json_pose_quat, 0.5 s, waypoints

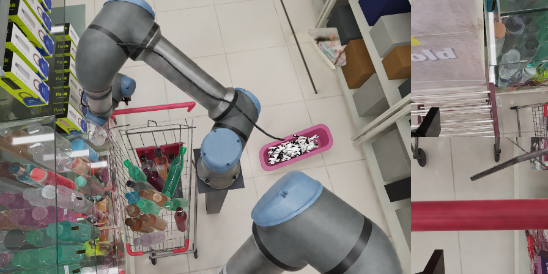R 408 -674 -219, -1 1 -100, 100 -1 -1, 87. L 371 303 436, 48 0 -88, -3 -100 -2, 88. Camera 78 -1 1015, -5 -35 -94, -99 13 0
{"right": {"position": [0.408, -0.674, -0.219], "rotation": [0.006, -0.709, -0.705, 0.002], "gripper": 0.087}, "left": {"position": [0.371, 0.303, 0.436], "rotation": [0.004, -0.968, 0.017, -0.249], "gripper": 0.088}}

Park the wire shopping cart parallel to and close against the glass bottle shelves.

{"right": {"position": [0.410, -0.681, -0.183], "rotation": [0.004, -0.710, -0.704, 0.001], "gripper": 0.088}}
